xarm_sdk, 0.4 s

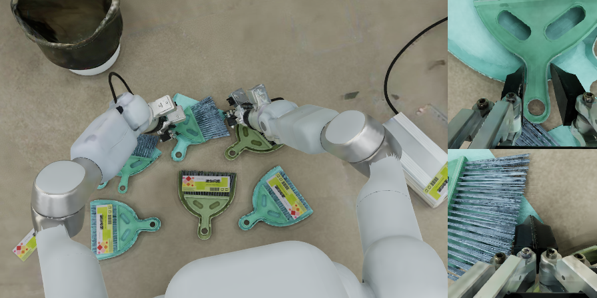R 567 -81 12, 43 38 -82, 31 -91 -26, 0. L 538 71 32, 10 -32 -94, -98 -18 -4, 23. Camera 88 22 1473, 25 -5 -97, -20 -98 0
right.set_servo_cartesian([567.0, -80.7, 12.3, -162.4, -30.6, 9.7])
right.set_gripper_position(0)
left.set_servo_cartesian([537.7, 71.0, 32.1, -177.5, -19.2, -80.5])
left.set_gripper_position(198)

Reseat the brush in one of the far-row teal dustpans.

left.set_servo_cartesian([522.5, 83.0, 67.3, -171.5, -20.6, -68.0])
left.set_gripper_position(0)
